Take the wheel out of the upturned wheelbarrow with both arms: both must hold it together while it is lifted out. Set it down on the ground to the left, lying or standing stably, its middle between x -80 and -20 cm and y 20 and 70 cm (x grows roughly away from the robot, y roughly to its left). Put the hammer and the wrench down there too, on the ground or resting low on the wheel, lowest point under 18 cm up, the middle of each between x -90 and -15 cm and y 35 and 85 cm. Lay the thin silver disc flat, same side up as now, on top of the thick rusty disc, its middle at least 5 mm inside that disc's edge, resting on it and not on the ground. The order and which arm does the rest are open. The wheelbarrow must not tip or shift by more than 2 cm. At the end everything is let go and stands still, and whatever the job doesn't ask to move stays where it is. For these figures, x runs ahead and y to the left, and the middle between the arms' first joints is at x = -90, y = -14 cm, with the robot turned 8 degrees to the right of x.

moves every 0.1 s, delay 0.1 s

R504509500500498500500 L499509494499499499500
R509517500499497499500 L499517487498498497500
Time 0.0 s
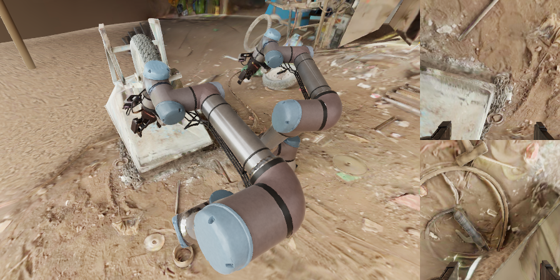C536 R548608551464587534434503425087 L436616428468590530432500427087

R518536500499493498493 L497536473496495494500
R526551499498491497493 L496551462494493492500
R533566499497488497488 L495568449492490489500
R538576499497486496488 L494580440491488487500
R541582498497485496488 L494588434490487486500
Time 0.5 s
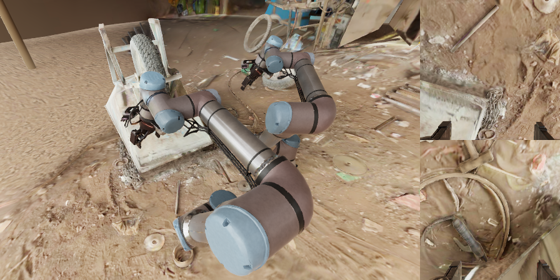C536 R554620551464588531439503421081 L435627419472593524436501423087

R542585498497484496490 L494593431490487485500
R543586498496484496488 L494595429489487485500
R543587498496484496489 L494596428489487484500
R543588498496484496487 L495597429490487485500
R544588498496484496489 L495598430490487485500
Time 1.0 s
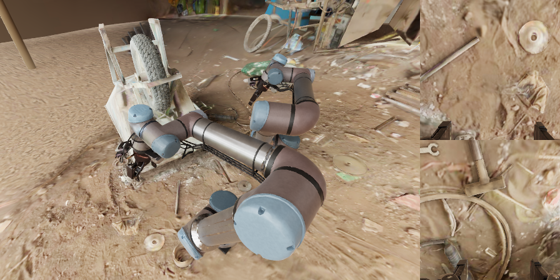C536 R567645551464591522453503412068 L433654399484598511447501415087

R543585498497484496488 L496600434492489487500
R542582498497484496490 L496602438493490489500
R537573498497486496491 L497599446494492492500
R533565498497488497492 L497596452496494494500
R526553498498490497494 L498585461497496496500
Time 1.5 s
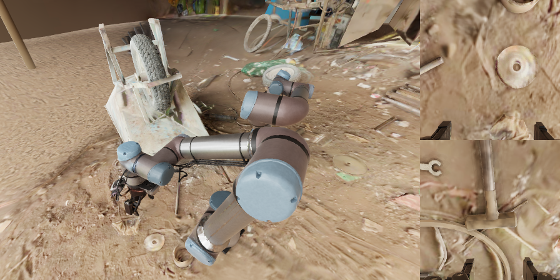C536 R579669551466593513468501405055 L431684380496600501457499410087

R521543498498492498500 L499576468498498497500
R514529499499495499500 L500561476
R508518499499497499500 L500549482
R504510499 L500532488
R502505499 L500520492
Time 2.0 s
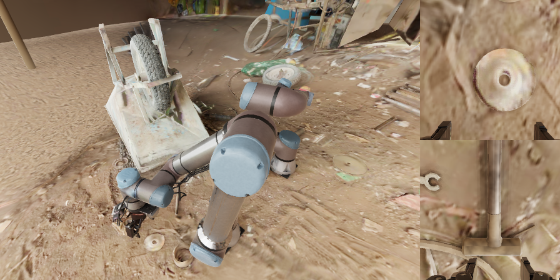C536 R585681551467594509475500403050 L430705371499600499459499409087

R501503500 L500511496
L500506497
L500503499
hold
hold
